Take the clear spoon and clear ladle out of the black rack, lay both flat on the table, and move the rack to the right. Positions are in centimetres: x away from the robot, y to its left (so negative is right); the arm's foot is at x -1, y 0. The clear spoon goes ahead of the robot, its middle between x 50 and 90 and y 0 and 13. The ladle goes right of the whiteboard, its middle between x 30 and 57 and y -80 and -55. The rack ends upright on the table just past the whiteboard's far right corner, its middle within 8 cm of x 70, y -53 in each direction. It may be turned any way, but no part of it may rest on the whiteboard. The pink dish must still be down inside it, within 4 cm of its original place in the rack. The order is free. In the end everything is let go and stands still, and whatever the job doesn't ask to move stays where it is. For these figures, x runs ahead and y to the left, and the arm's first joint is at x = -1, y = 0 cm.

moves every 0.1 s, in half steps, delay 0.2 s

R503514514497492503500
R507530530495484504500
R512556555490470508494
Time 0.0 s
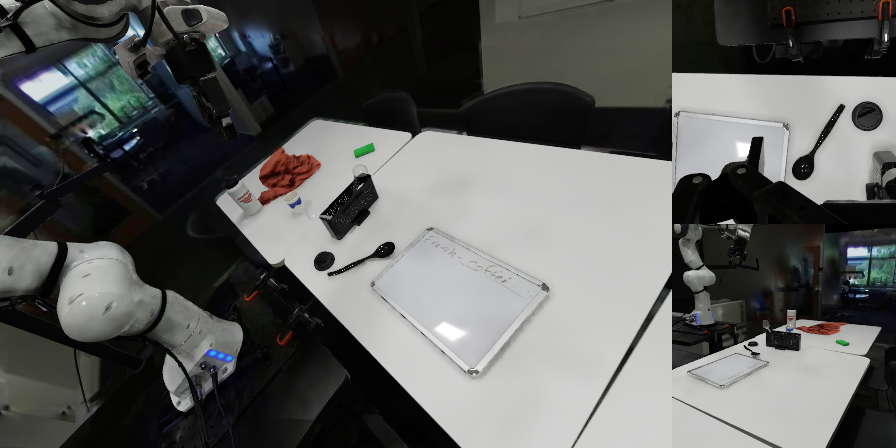C539 R426538377493595471435517574088e346474317

R517578579487460511494
R524600600481448513490
R531614612480438514495
R539618622477434517491
R541618628477432517495
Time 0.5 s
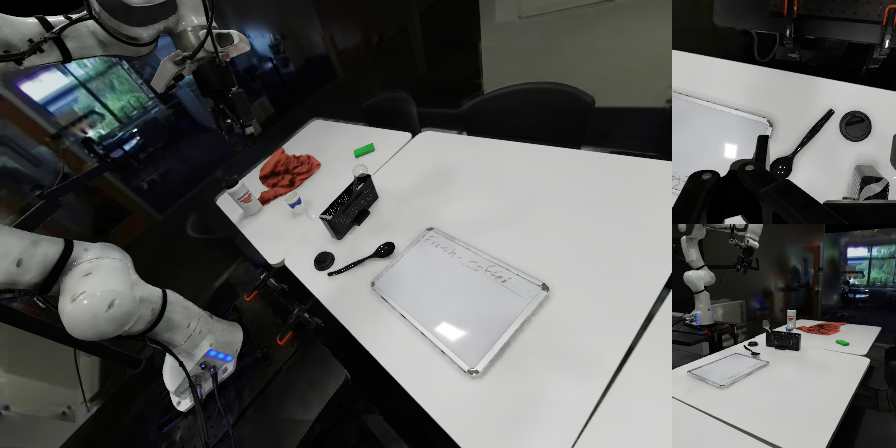C539 R427552390494593464418516555077e355474326

R544616631477432517491
R547616632477432519495
R545616633477432519491
R546616634477432519495
R546616636479432518491
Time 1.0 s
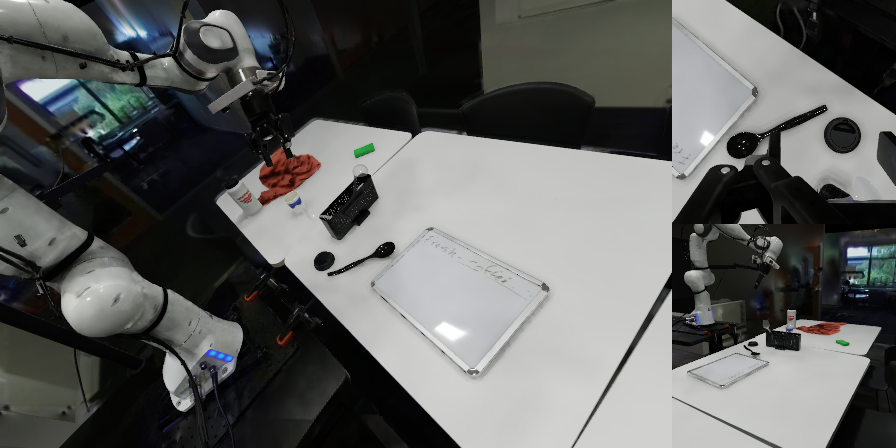C539 R431575412502587450402511514066e372479349

R545618639479432518495
R544618642479432518491
R544618642479432518495
R543618640478434517491
R542616636478436517495
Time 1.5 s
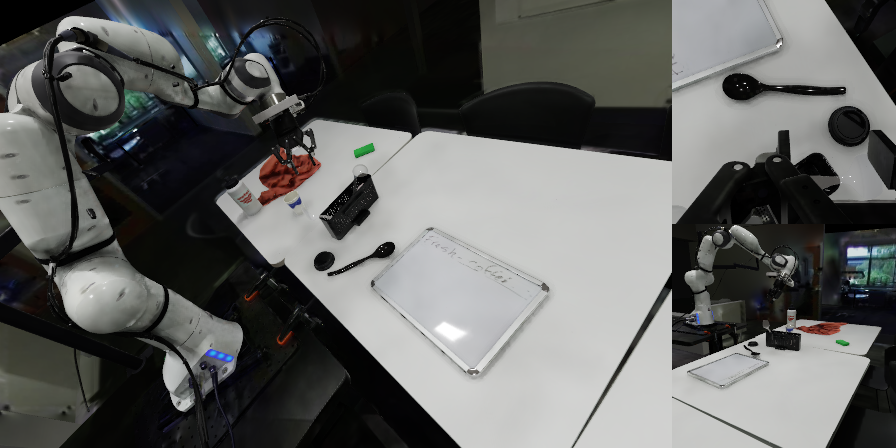C539 R437598435516581443405498470052e384496372

R540606624478442515492
R536594615480446514500
R532576597481456511495
R529562583485462510500
R526544565486472507500
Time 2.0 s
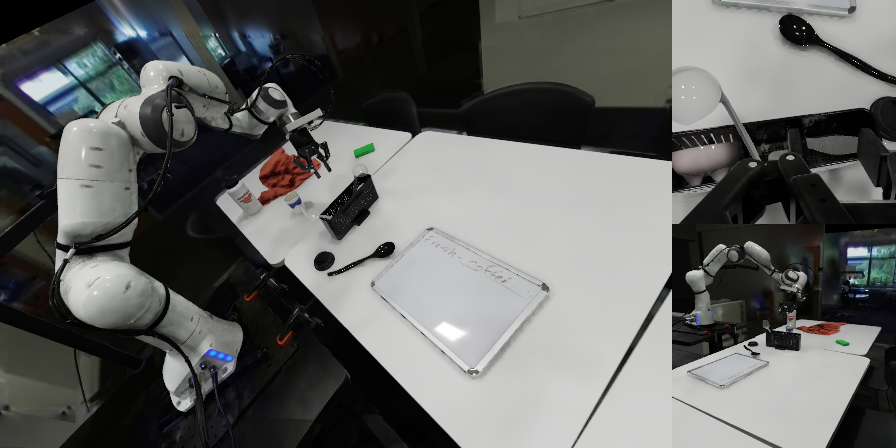C539 R441620456530577444423484438043e388518390

R523530551489478504500
R519514534493486503500
R515502522494492500500
R512492510495496498500
R511488507495496498500
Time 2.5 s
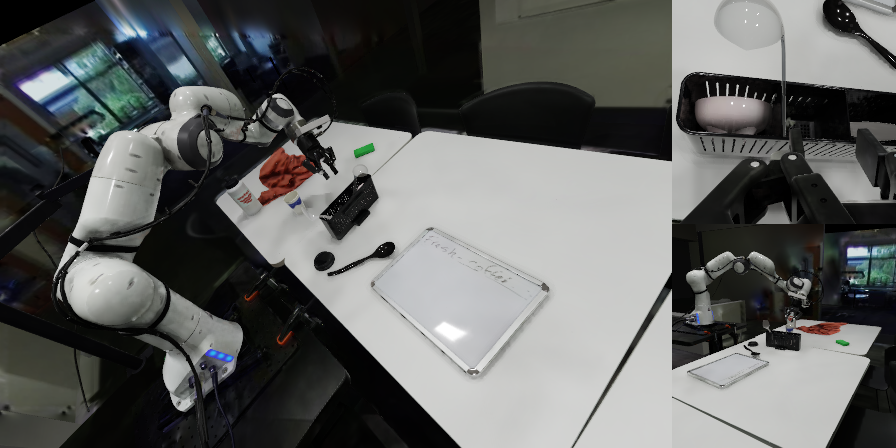C539 R443627465534576444433478429041e387532396

R510490503495496498500
R509490501495496498500
R509492501497498497500
R508492499497498497500
R508492499497498497500
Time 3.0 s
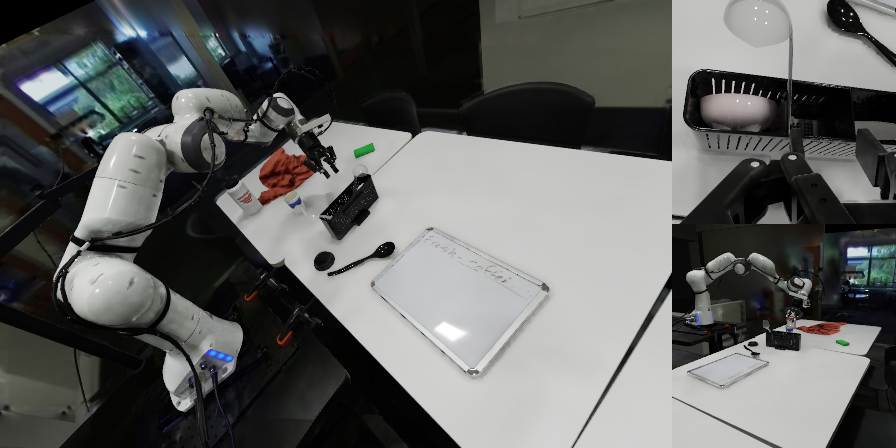C539 R444627466534576445433478429041e387534397

R508492499497498497500
R508492499497498497500
R508494499497498497500
R506494500
R504496500
R503496501
R502498499
hold
hold
R504498499
R504498499
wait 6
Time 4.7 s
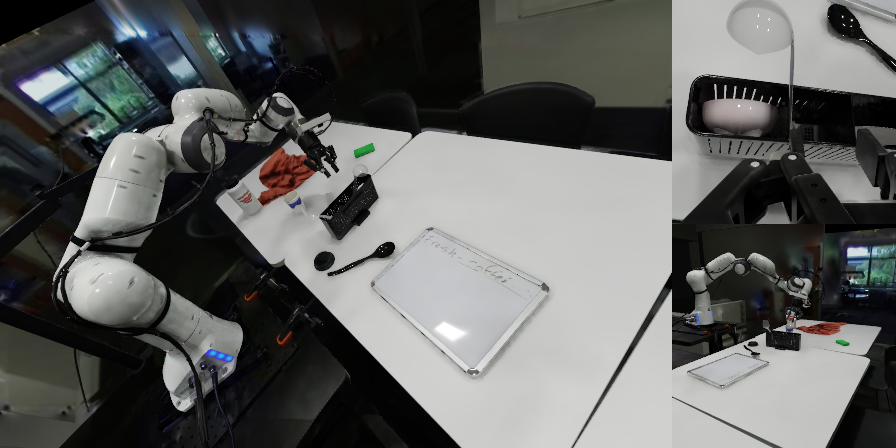C539 R445626466535575444434478429041e387534397

hold
hold
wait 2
R511506494494498496500
R522514490491498493500
R537524484486496486500
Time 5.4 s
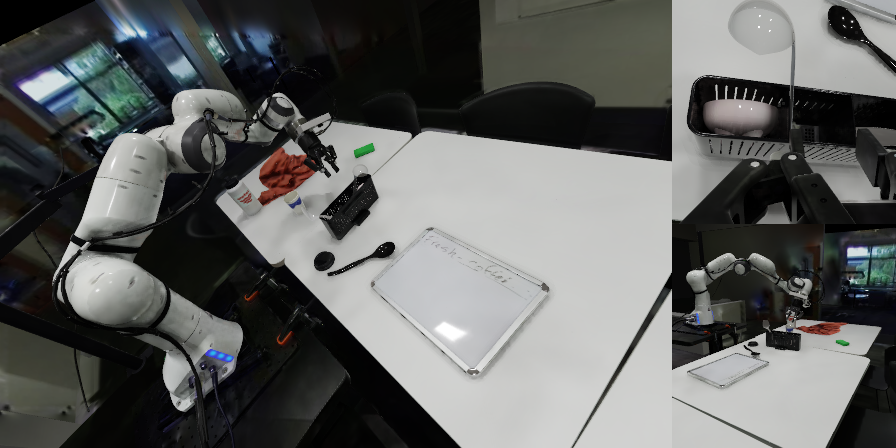C539 R445626465536574443434477429041e387536398

R546534481485496482500
R554544473485496482500
R558550468485496482500
R553550463489498489500
R547548461493498494500
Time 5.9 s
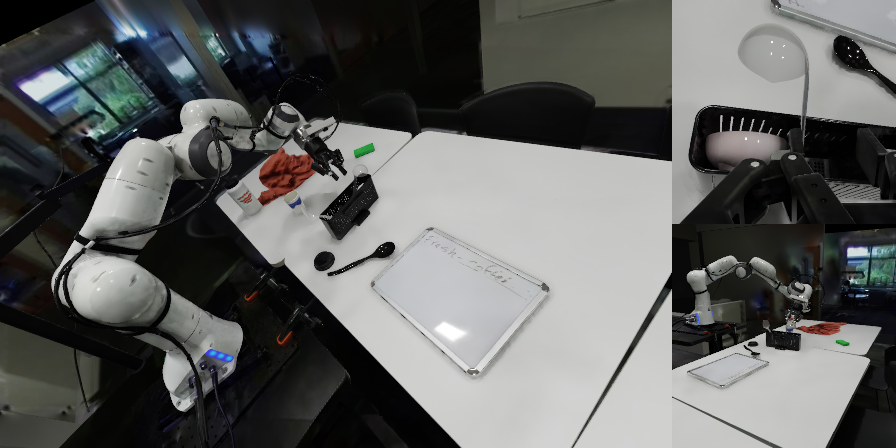C539 R453631461544564438433477429041e386542399

R536542465
R533540468
R526534471
R521532471
R512526476
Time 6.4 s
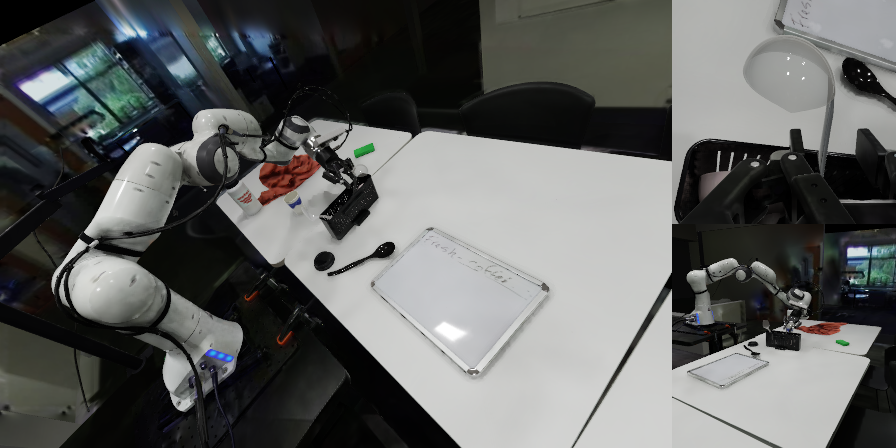C539 R461638454547559435433476430041e388546399

R508520480
R501514487506500500460
R498508490506502500460
R497506493506502500462
R497504493506502500471
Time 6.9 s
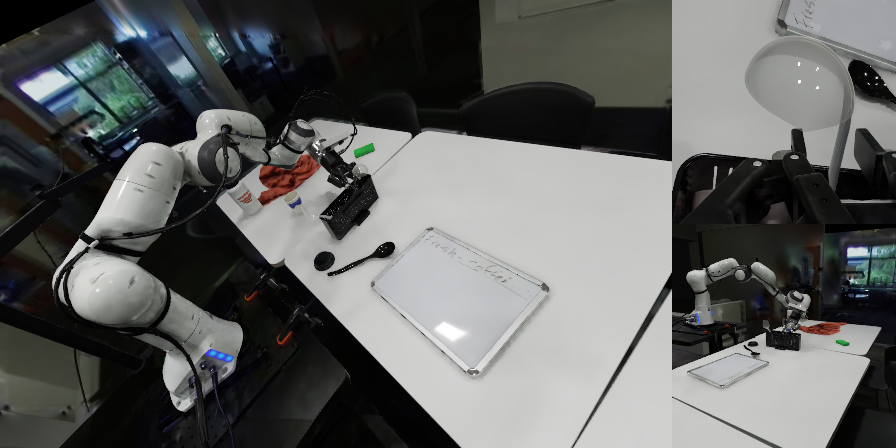C539 R463641452547559435434475429029e390546398

R497504493506502500480
R497504493506502500490
R497504493506502500500
R497504493506502500500
R497506493
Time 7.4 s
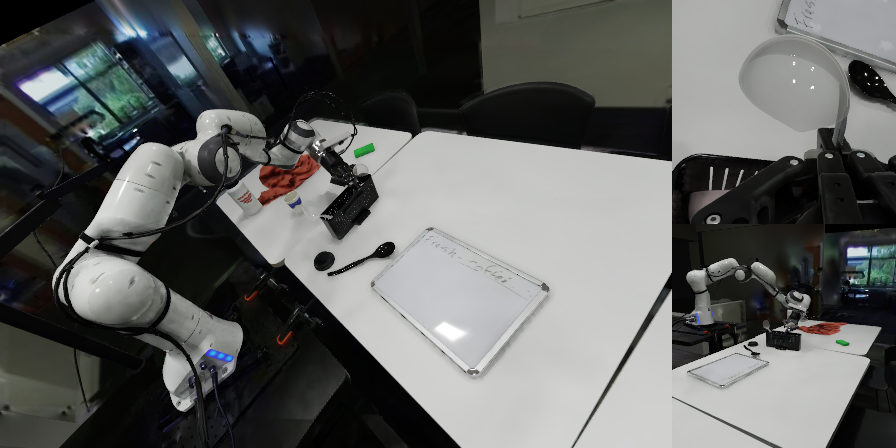C539 R463641452547560435434475429003e390546398

R494506489
R493506488
R491508488
R489510489
R489498487
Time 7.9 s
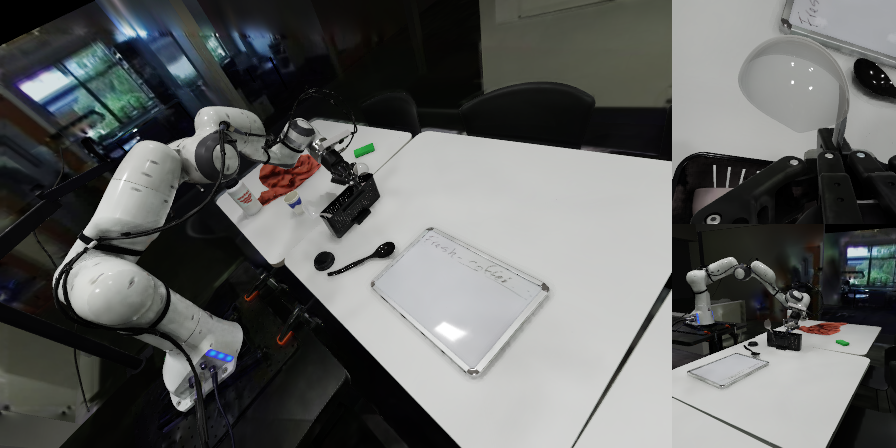C539 R464641452548561437433479429003e390544398

R486486486
R486460484
R484438480
R489412476
R491392471
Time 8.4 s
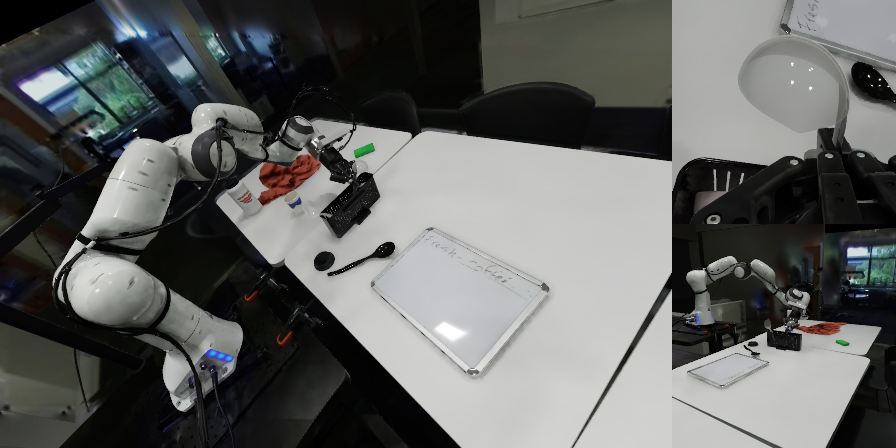C539 R464636453548561437433479429003e390539397

R492388467496502506497
R491390465494500507497
R487406466492500507497
R486422467492500507497
R483446470491498510497
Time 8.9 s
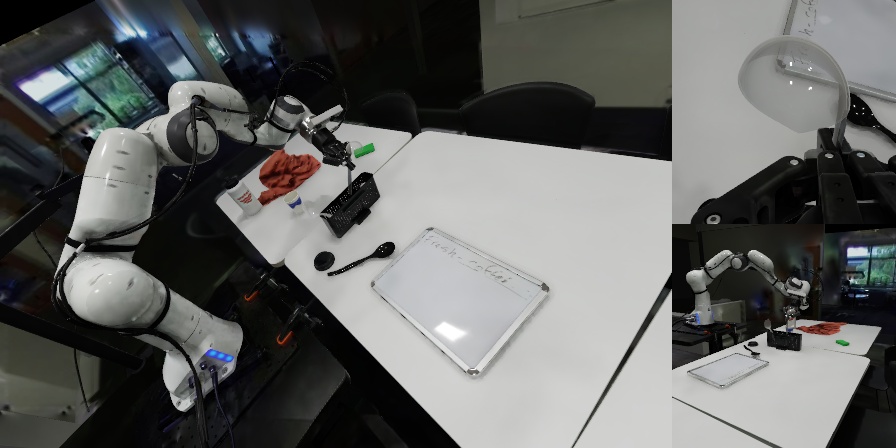C539 R466615451549562438432482429003e389526393

R484462474491498510497
R483482477491500510497
R484496480493500509497
R483504483493500509497
R484508485493500509497
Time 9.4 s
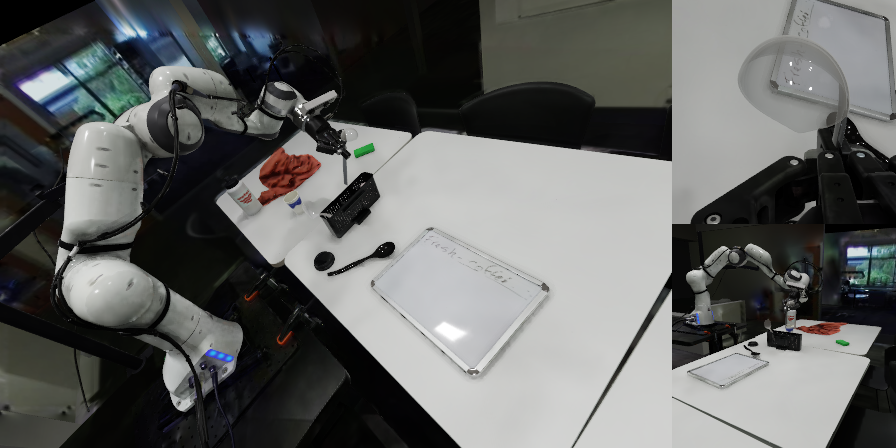C539 R467605449549561438432482429003e388519391

R484508487493500509497
R484508487493500509497
R484506487493500509497
R484506487493500509497
R484506487495500508497
R484506487495500508497
R484506487495500508497
R485508488495500508497
R483508489495500508497
R486506490494500507497
R488504490494500507497
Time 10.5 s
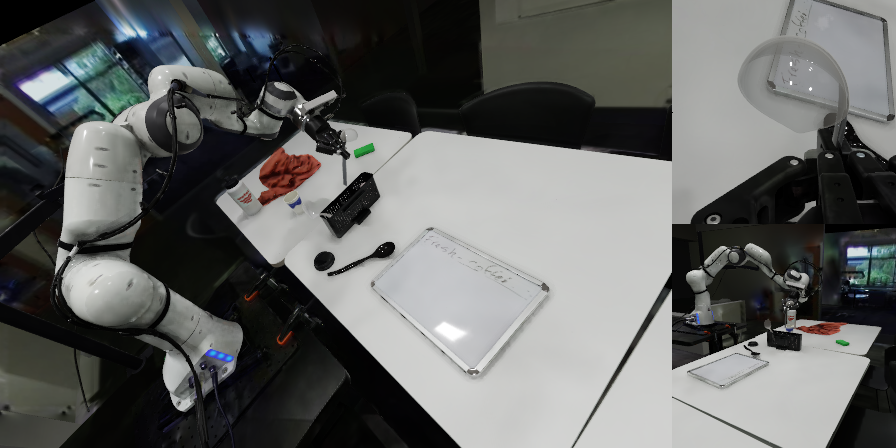C539 R466606449548561438433481429003e388519390

R488502492494500507497
R488502492496500506497
R488504492496500506497
R490504491496500506497
R490504491496500506497
R491504493496500506497
R491502493496500506497
R491502493496500506497
R491502493496500506497
R491504493496500506497
R491504493496500506497
R491504493496500506497
R492504495
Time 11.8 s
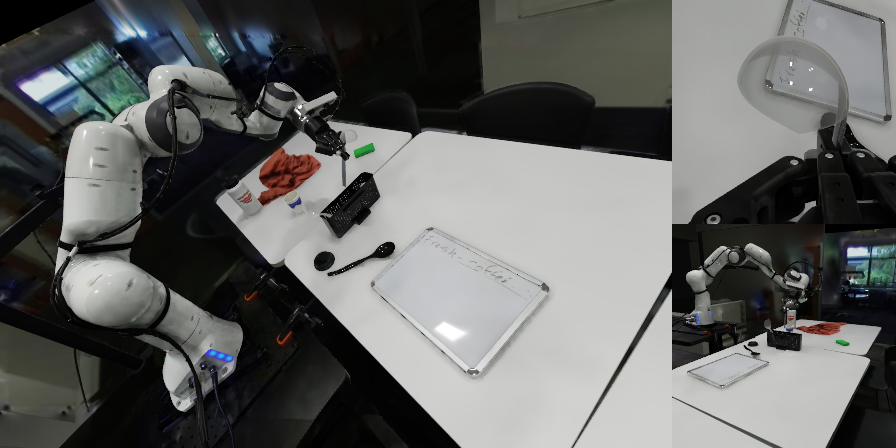C539 R466606448548561437433479429003e389519390

R492502495
R492502495
R492504495
R492504495
R492504495
R492502495
R494502496
R495502498
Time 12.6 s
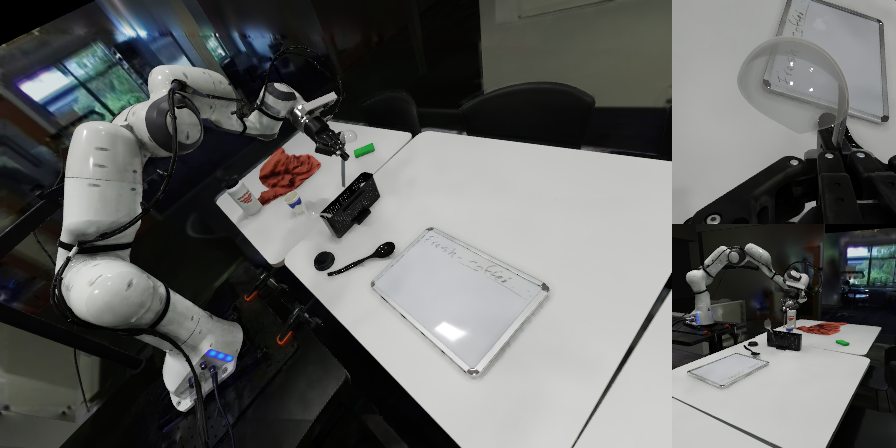C539 R465606448548561437434478429003e389518390

R497504499
R497504499
R497504499
R497504499
R503502480504506499497
R510502458509512497497
R523500423517520494497
R532498396526528490497
R542498365533534486497
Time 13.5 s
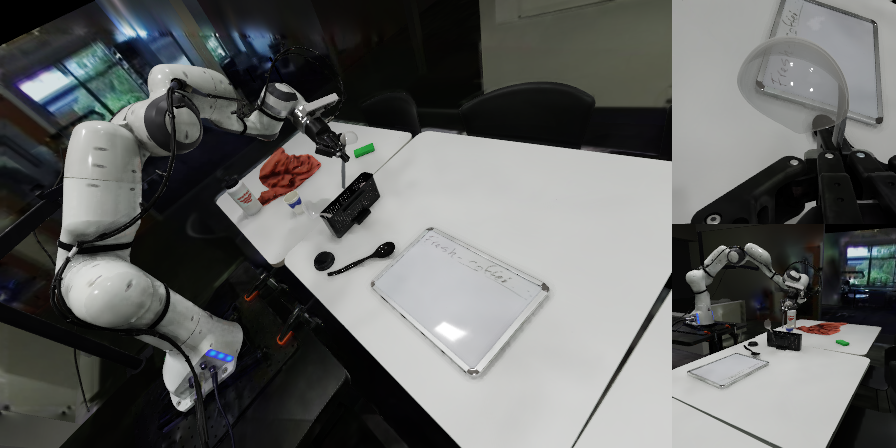C539 R466606443545561435431478431003e390515387

R546496342539538483497
R545500329542540480497
R541502323542542480497
R536508322544542480497
R534514327544542480497
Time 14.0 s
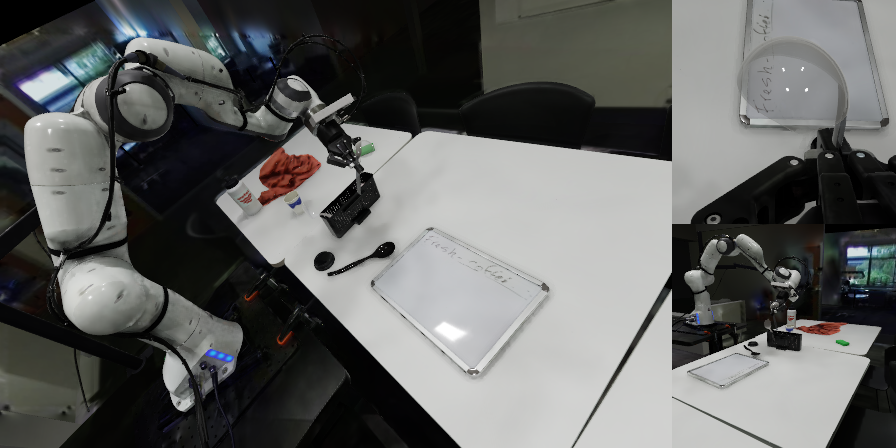C539 R478607416536570439415497447003e394501372

R532522332544542480497
R534526338542544482497
R535530342542544482497
R539532347542544480497
R544532347542542480497
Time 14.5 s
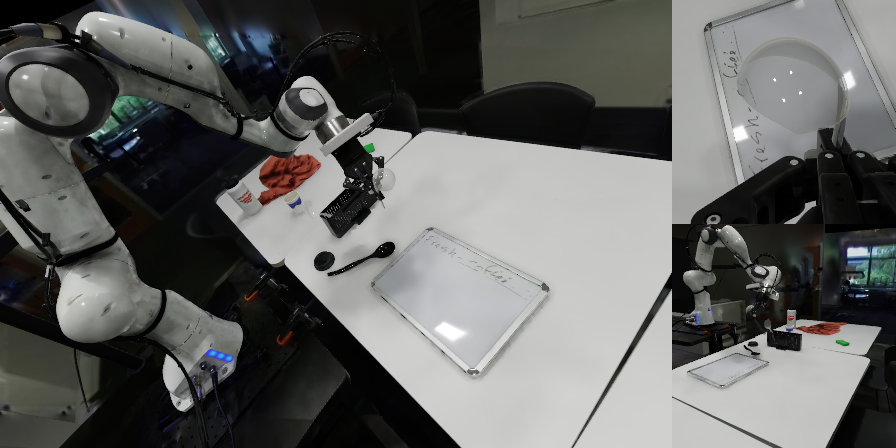C539 R487611383529580448405516473003e394489354

R545532351541542478497
R549530352541542478497
R552530353541542478497
R554528354539542479497
R556530353539544479497
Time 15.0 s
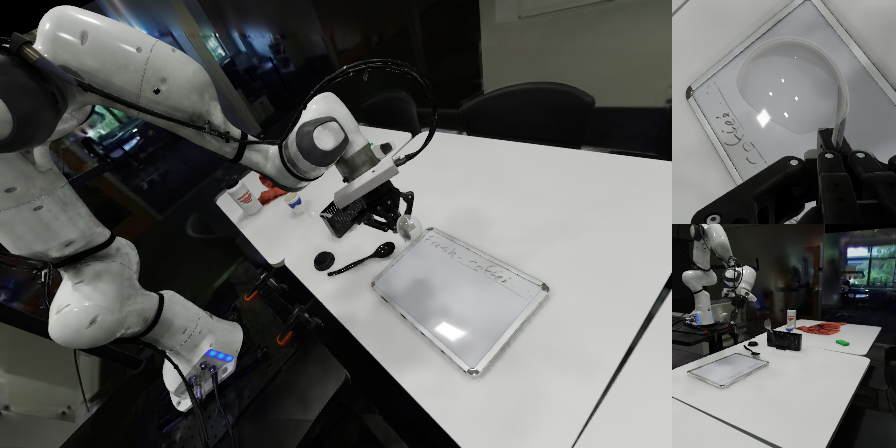C539 R496619351525589462404529504003e397486341

R561530354539544479497
R565536354537542480497
R569540353536540482497
R572544349536538482497
R577552352534536481497
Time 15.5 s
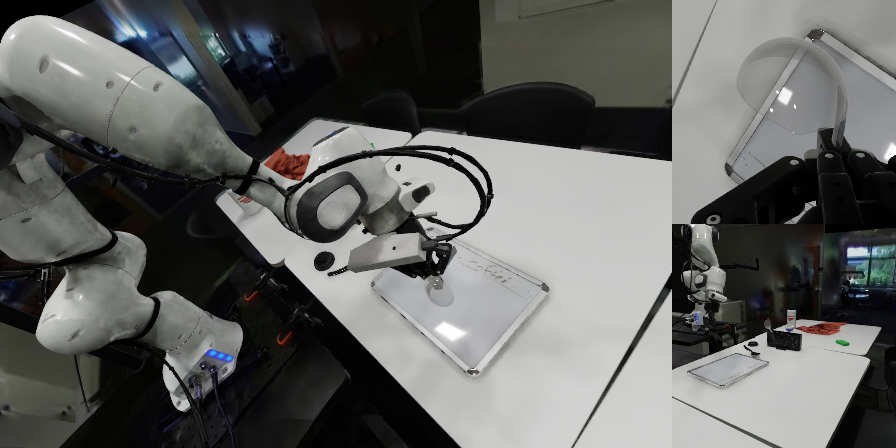C539 R504624320527594477414534539003e402488328

R584558353532534482497
R586576359530532483497
R587594365528528483497
R582614382522524485497
R577632397519518487497
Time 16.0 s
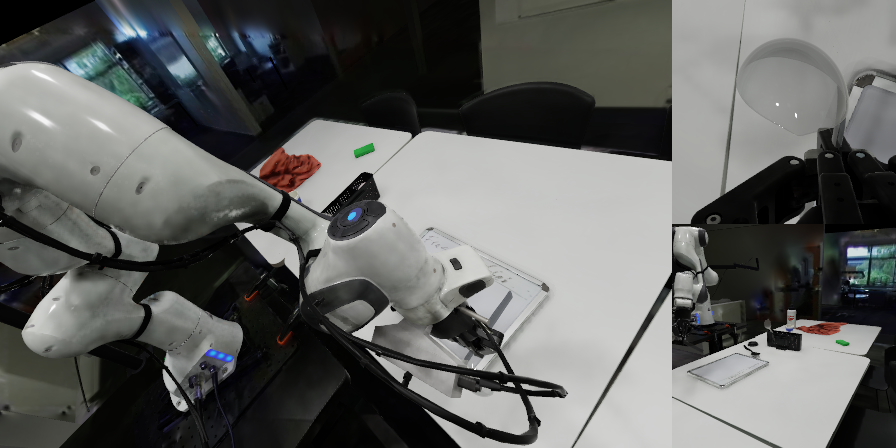C539 R512634291531595489430530565003e411497311

R570636425513512489497
R565632444509506490497
R556616462504502492497
R550600475502500493497
R543580484500500494497
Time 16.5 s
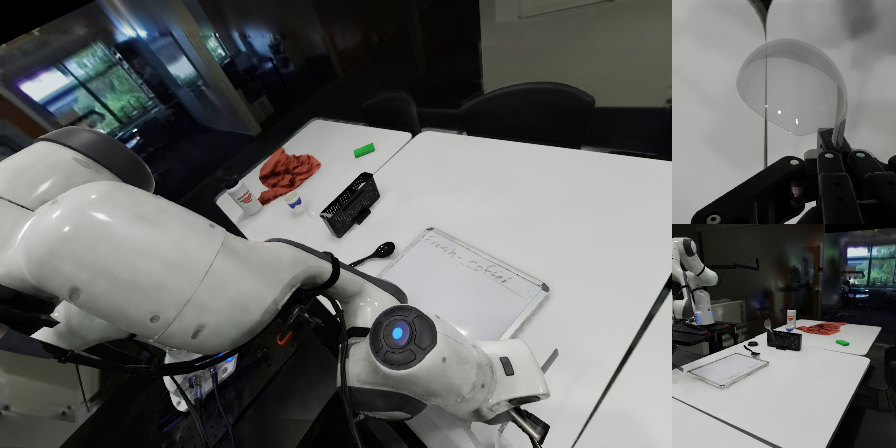C539 R517655276533594495438526574003e420514296

R539568490
R533554490
R528548490
R526534490498498494531
R524524491496498495531
